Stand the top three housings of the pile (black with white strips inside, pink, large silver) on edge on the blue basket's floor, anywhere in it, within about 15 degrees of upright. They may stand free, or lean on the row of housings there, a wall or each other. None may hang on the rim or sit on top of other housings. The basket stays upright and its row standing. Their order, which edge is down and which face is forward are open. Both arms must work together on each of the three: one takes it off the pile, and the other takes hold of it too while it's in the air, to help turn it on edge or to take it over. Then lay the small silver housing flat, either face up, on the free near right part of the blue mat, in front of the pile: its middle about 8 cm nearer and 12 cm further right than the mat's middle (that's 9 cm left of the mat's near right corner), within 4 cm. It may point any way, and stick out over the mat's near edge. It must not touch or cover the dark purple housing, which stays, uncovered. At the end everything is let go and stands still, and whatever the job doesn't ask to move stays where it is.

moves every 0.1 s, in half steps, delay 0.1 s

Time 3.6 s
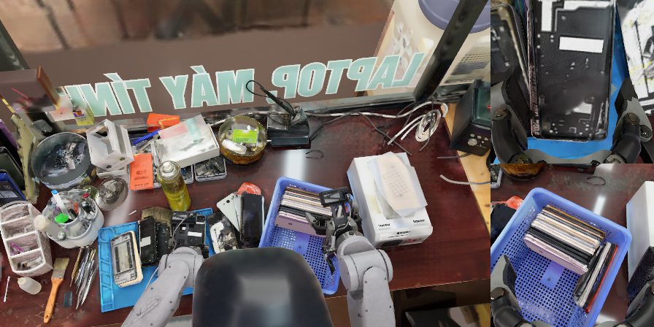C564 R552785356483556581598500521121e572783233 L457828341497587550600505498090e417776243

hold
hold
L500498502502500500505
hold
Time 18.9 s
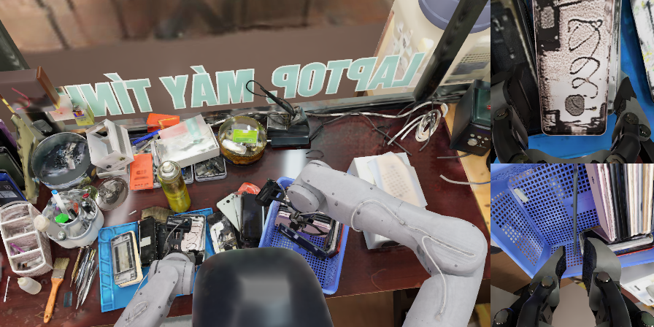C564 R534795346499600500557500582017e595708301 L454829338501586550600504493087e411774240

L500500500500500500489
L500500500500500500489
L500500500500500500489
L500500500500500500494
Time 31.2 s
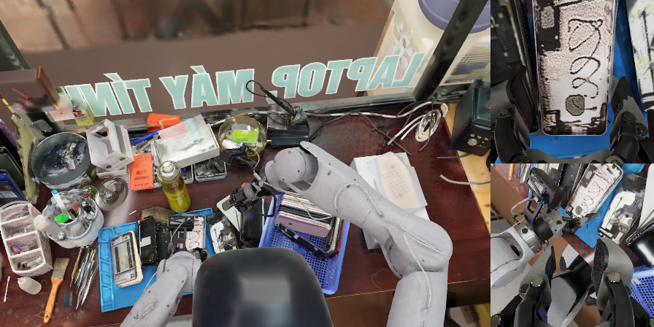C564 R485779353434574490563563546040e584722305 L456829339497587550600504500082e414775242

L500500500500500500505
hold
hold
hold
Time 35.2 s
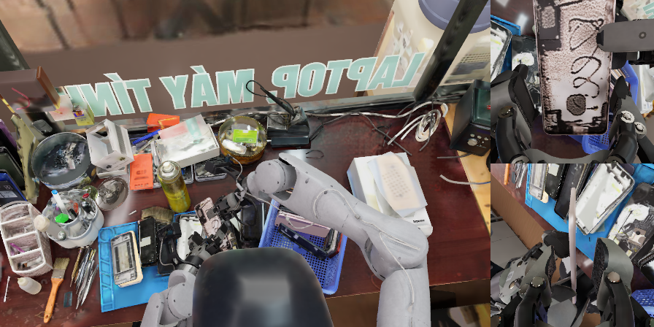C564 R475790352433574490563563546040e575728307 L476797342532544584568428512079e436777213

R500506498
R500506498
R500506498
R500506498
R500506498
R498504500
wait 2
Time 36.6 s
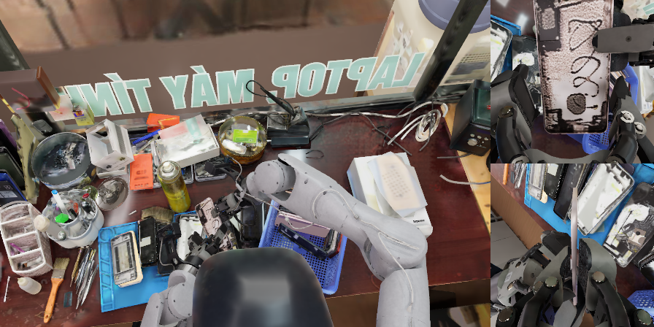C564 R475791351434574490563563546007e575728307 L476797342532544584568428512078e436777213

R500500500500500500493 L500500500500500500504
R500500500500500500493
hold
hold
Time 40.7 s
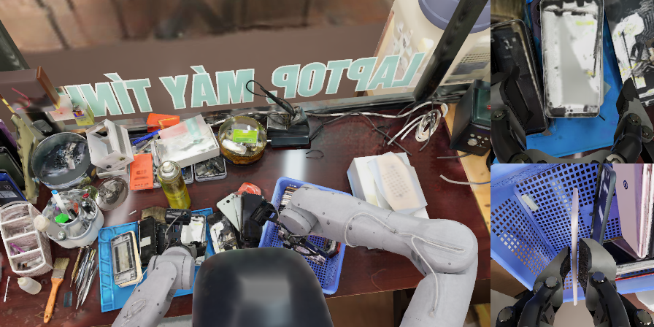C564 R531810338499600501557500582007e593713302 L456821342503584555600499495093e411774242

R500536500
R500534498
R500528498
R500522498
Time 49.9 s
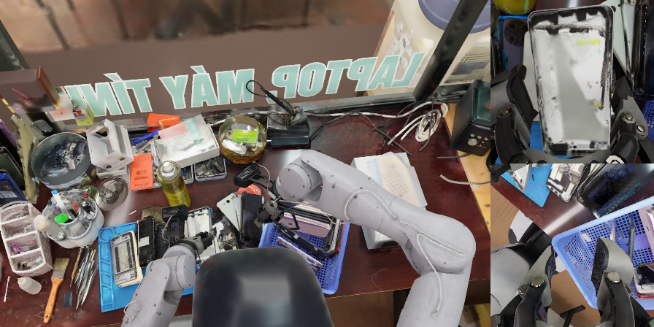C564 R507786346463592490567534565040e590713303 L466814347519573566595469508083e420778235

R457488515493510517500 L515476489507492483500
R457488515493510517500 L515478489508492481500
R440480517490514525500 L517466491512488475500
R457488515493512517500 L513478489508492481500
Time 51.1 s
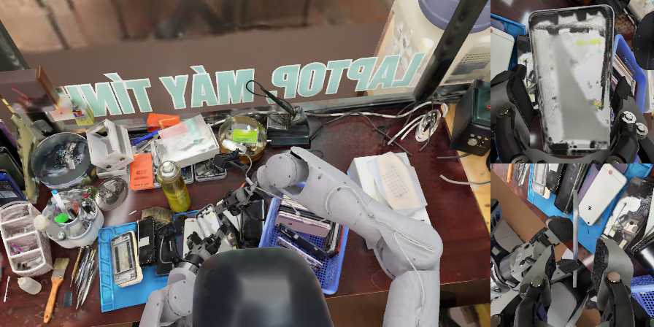C564 R480784352433574490563563546040e580725306 L476798343531547583571431512082e435778215

R482524495 L500494498
R486520497 L500494498502498496500
R490516497 L500496498
R490516497
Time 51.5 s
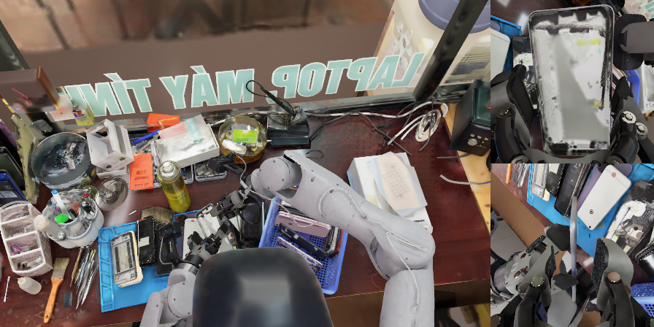C564 R477787352433574490563563546040e577727307 L476797343532545583569429512082e436777214

R490516497
R490518495
R490516497
R494512498
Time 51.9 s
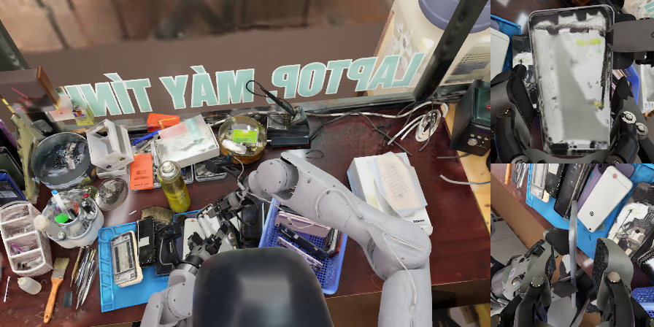C564 R475789351433574490563563546040e576728307 L476797342532545584569428512082e436777213

R496508498
R498506498
R500506498
R500506498
R500506498
R498506498
R498506498
R498504498
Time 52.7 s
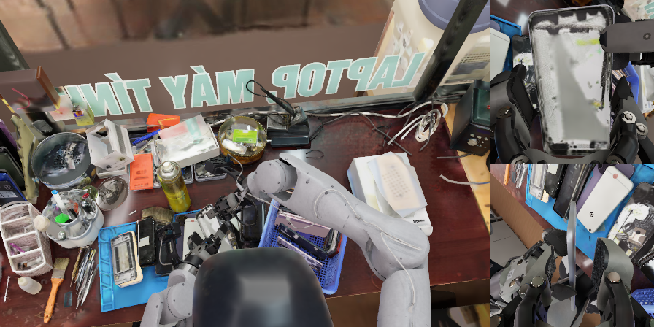C564 R475789351433574490563563546040e575728307 L476797342532545584569428512082e436777213

R500504500
R500504500
R500504500
R500504498
R498504498
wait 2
R500502500500500498460
R500502500500500498460
R500500500500500500473
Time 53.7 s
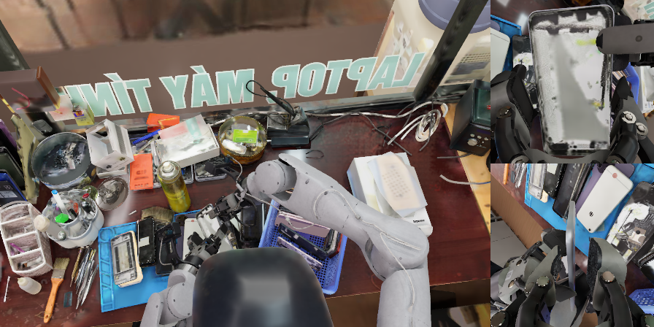C564 R475790351434574490563562546017e575728307 L476797342532545584569428512082e436777213

R500500500500500500493
R500500500500500500493
R500500502500500500493
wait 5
L500500500500500500515
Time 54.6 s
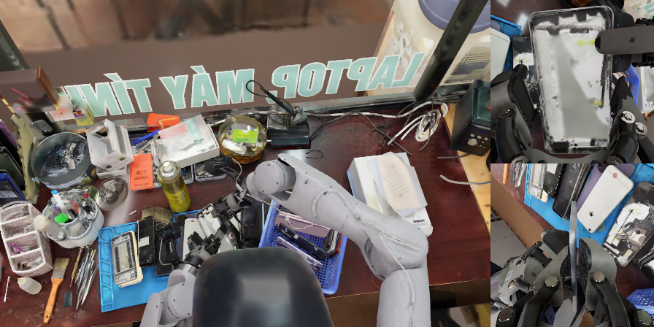C564 R475790351434574490563562546007e575728307 L476797342532545584569428512081e436777213

L500500500500500500515
L500500500500500500512
hold
hold
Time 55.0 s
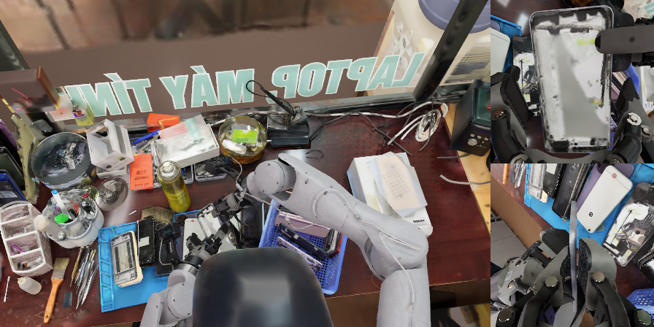C564 R475790351434574490563562546007e575728307 L476797342532545584569428512093e436777213

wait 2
L495496494
L491490487
R513496493502496496493 L482494478498502506500
R523494490505494490493 L474498476493504511500
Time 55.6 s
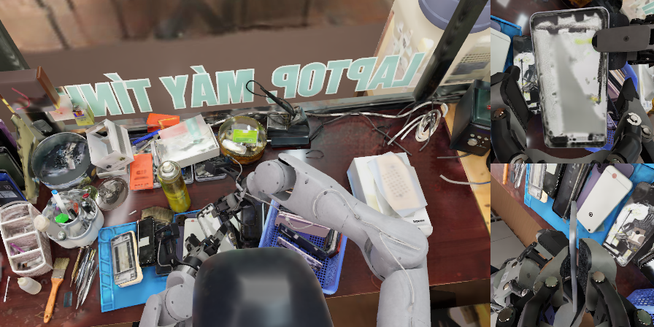C564 R475790351434575490563562547007e575727307 L475795341532545584569429512093e435777212

R547486484508488481493 L473516488490506521500
R564482477512484473493 L476530502490508527500
R547484488510490481493 L487522507493508517500
R547484486510488481493 L487524507493508517500
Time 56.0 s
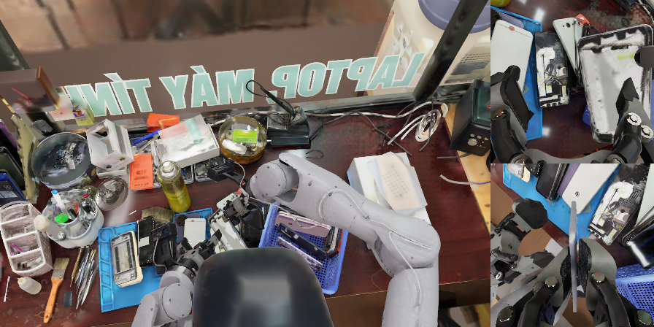C564 R483788347446583489566550555007e579722307 L471799339529554579578439513093e429777214

R562484479512484475493 L483536509488510525500
R547482484510488481493e525480494 L487528509490508521500
R549488484510488481493e525484492 L487524511492508521500
R560494475510486477493 L485534509490510525500
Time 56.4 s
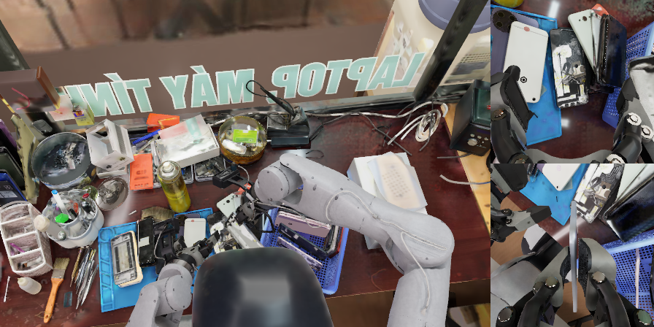C564 R493786344460591491567536565007e583716306 L468804340524563573587452512093e424777221

R552494480510488481493 L487528509492508519500
R554500482509490483493 L487526509492508519500
R564510477510488479493 L485532507490508523500
R560514477508488479493 L485528509490508521500
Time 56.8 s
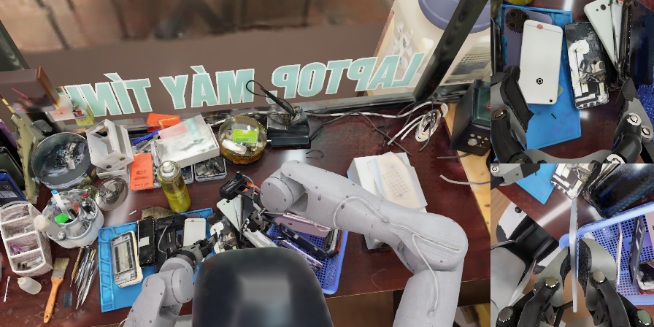C564 R504786339474596494565522573007e588712304 L465810341518571568594466510093e419777228

R560516477510488479493 L487528509490508521500
R566518475510486479493 L483532511490510525500
R560516477508488481493 L485528509490508521500
R545534484505492484493 L483528511490508521500
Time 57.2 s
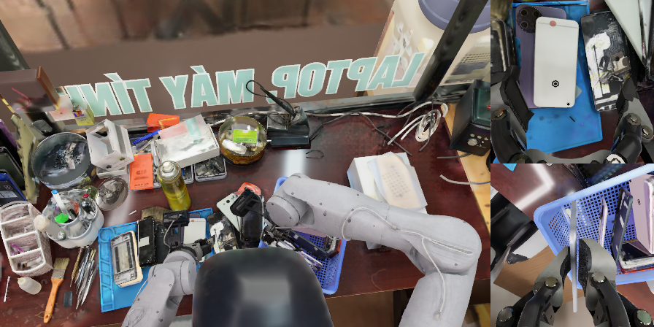C564 R516790334489599499560508580007e592709302 L463816343511578561598482506093e417776236

R537554485505494488493e504498498 L483532511490510523500
R527552486503496490493e500500500 L485526509492508519500
R519554493500498494493 L490516505495504514500
R502562500 L494512504495502510500
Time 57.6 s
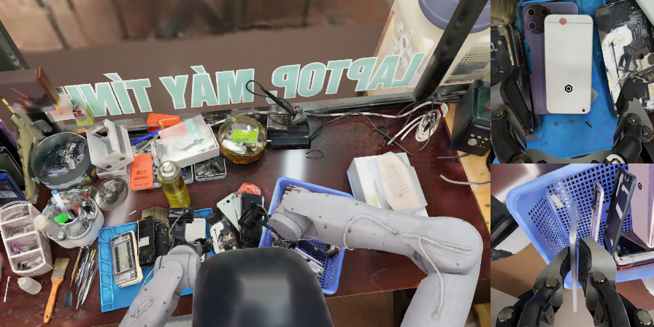C564 R522799332496600502557500582007e593710302 L460822344503583556600495501093e415775242

R502572494 L494510504497502508500
R502554494 L496506504
R502544496 L498504502
R500538500
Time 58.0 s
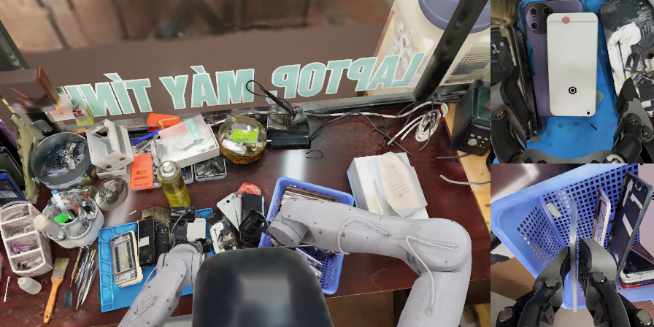C564 R523810332496600502557500582007e591714303 L459823344500584555600499500093e415775244

R500536498
R500528498
R502524498
R502520498
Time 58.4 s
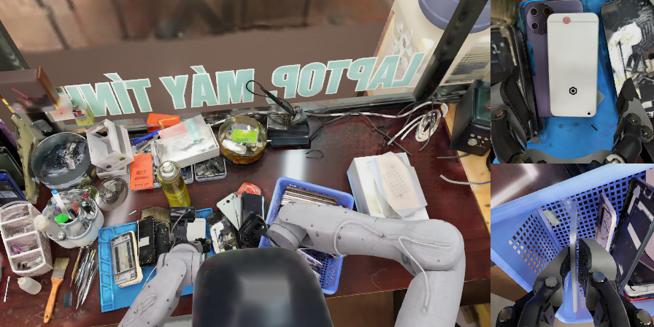C564 R523816332496600502557500582007e590717303 L459823345500584555600499500093e415775244

R502516498
R500514500
R500516500e500518498
R500516500e500520498
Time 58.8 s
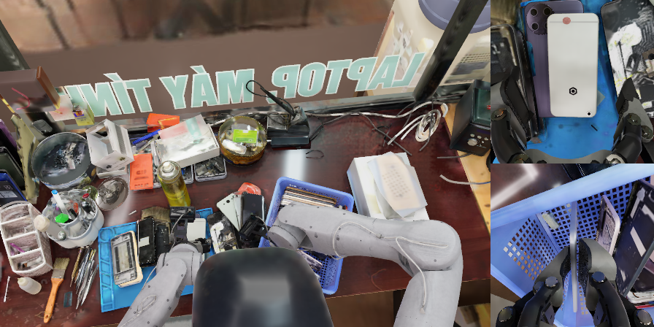C564 R523819332497600502557500582007e589719304 L459823345500584555600500500093e415775244

R500512498
R502504500
hold
hold
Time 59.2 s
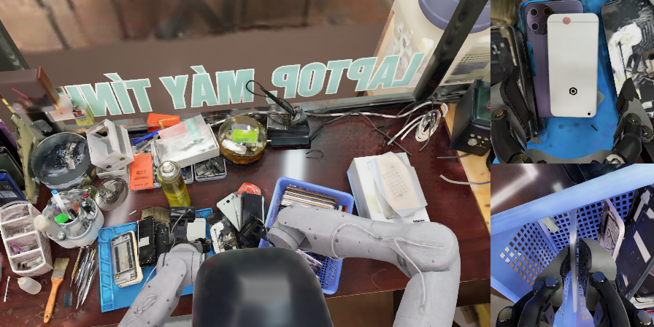C564 R523821332497600502557500582007e589721303 L459823345500584555600500500093e415775244

hold
R502502500
R502506500
R502508500
R500500500
R500500500
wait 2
R500500500500500500514 L500504500498500502482
R500500500500500500510 L500508502496500502482
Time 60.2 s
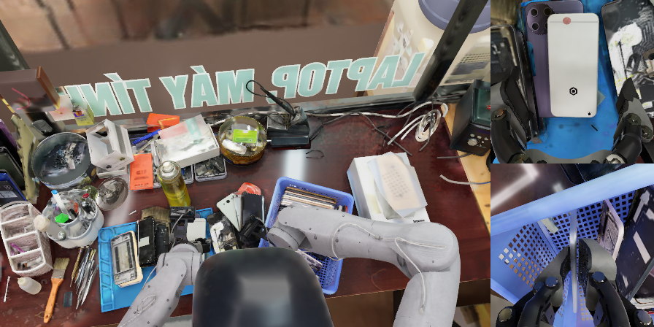C564 R523821332496600502557501582008e589722303 L459824345500584555600500500091e415775245

R500500500500500500508 L502514502496500502486
L504520502496500502500
R500486500 L504524502496500504500
R500470500 L504526504496500504500
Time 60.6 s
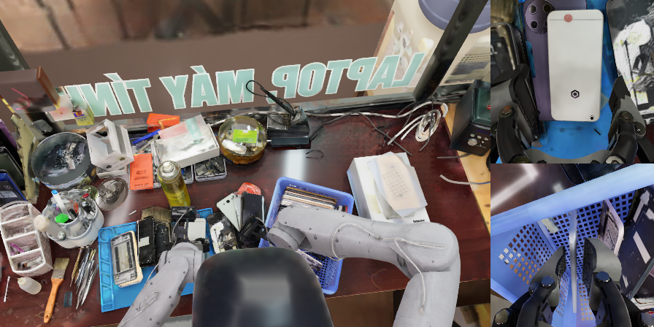C564 R523821332497600502557501582017e590721303 L459827345498585552600502500078e416775246

R498444502 L504522504
R500428504 L504518502496500502500
R500436506 L504514500
R500446506 L504508500
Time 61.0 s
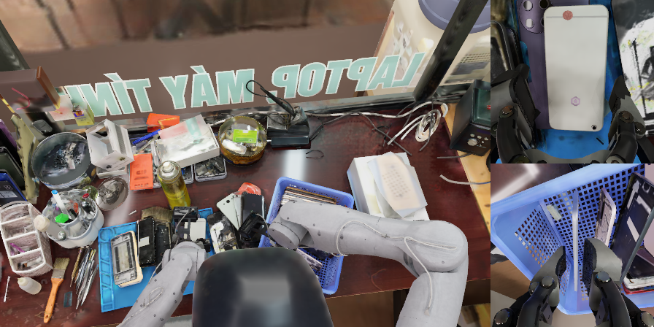C564 R523811331497600501557501582017e591717303 L459831346496586550600504500078e418775248

R500452502 L504506500
R500456502 L504504500
R500464502 L504504498
R500472502 L504502498
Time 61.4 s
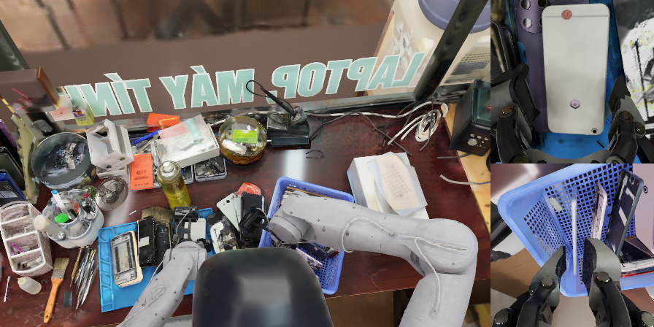C564 R523802332497600502557501582017e593712302 L458832346496586550600505500078e418775248

R500478502 L504502498
R500482500 L504502498
R500482500 L504502498
R500482502 L504502498
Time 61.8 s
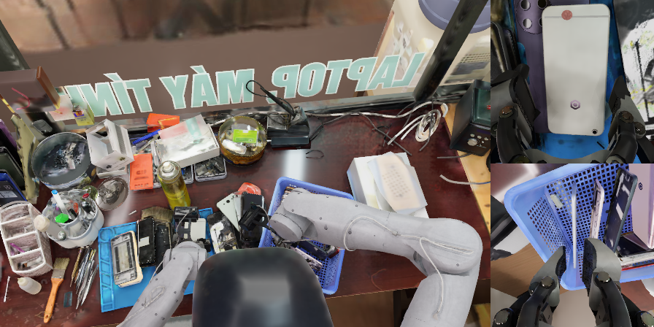C564 R523798332497600502557501582017e594710302 L458832346496586550600505500078e418775248

R500484502 L504502498
R500484500e498474500 L502502498
R500488500e496474500
R500492502
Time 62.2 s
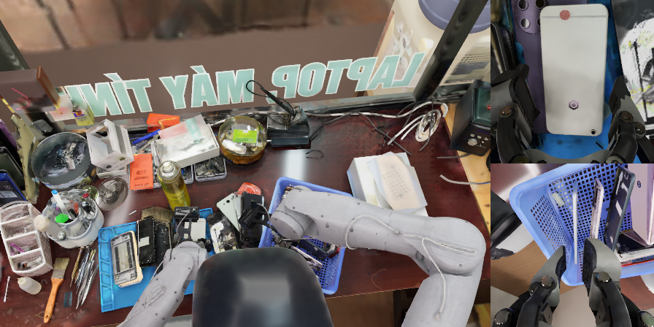C564 R523796332496600501557501582017e594708302 L459832346496586550600504500078e419776248

hold
hold
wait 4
L500502500500498500494
L500504500500498500494
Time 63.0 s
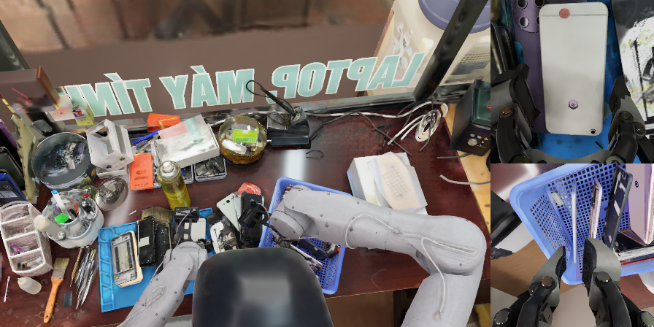C564 R523795332496600502557501582017e593706302 L459833346496587550600504500077e419776248

L500502500500500500488
L498500500500500500488
L498500500500500500488
L498500502500500500488
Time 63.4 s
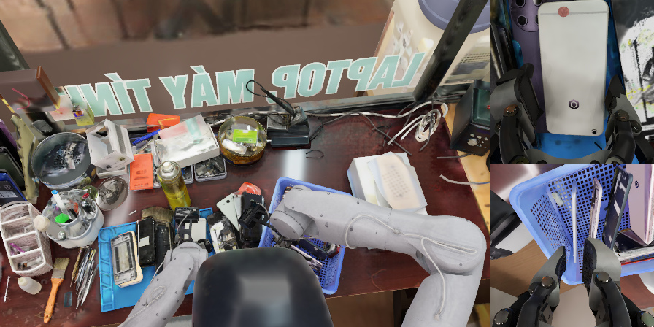C564 R523795332496600502557501582017e593706302 L459833346496587550600504501069e419776248

L498500500500500500494
L498500500500500500494
L498500500500500500494
L498500500500500500504
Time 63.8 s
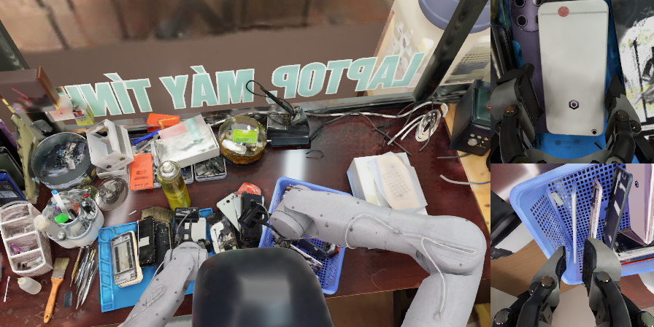C564 R523795332496600502557501582017e593706302 L459833346497587550600504501069e419776248

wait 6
L500490500500502500500
L500480498500504500500
L503470492502514500500
L505464486502522500500
L504478472500530500500
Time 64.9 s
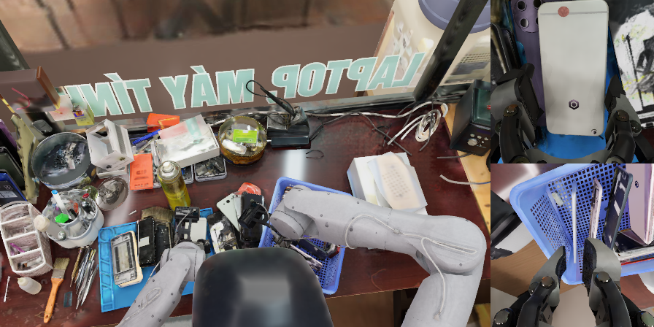C564 R523795332496600502557501582017e593706302 L459829345500587550600504494069e416775247

L505490464502534500500
L501498460502536500500
L503500460500538500500
L501500460500538502500
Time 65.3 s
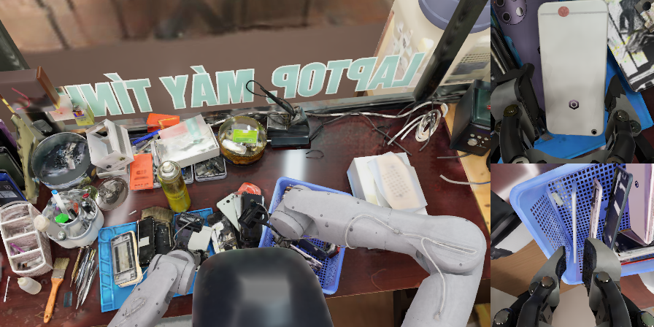C564 R523795332496600502557501582017e593706302 L461827337513586549595503468069e407772242

L501498462502538502500
L503500460502538500500
L503500458502538500500
L501500458500538500500
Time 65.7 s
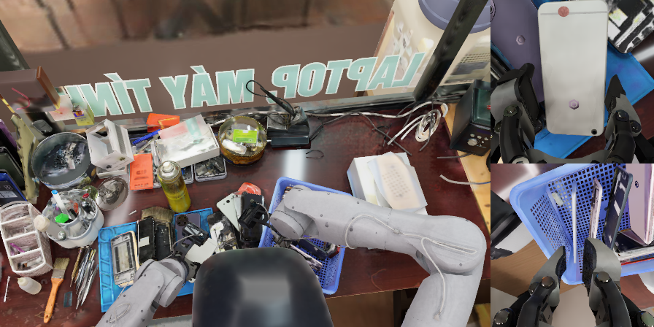C564 R523795332496600502557501582017e593706302 L462827330526586544582504443069e398767239

L503500458500538500500
L501500460502536500500
L503502458502538500500
L503502460500538502500
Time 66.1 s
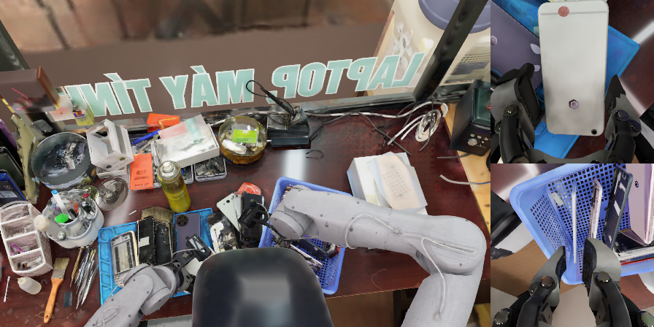C564 R523795332496600502557501582017e593706302 L462827321538585536564504423069e391762237

L503500460500536502500
L504506472502530500500
L502516478502524500500
L499514490500512500500
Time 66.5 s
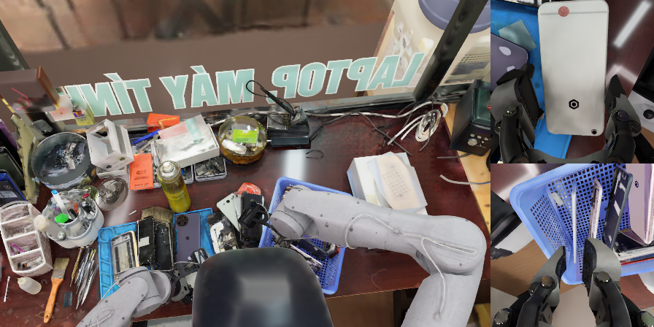C564 R523795332496600502557501582017e593706302 L463828314545585526543505410069e387758237

L498514498
L500516502
L502518500
L504516500
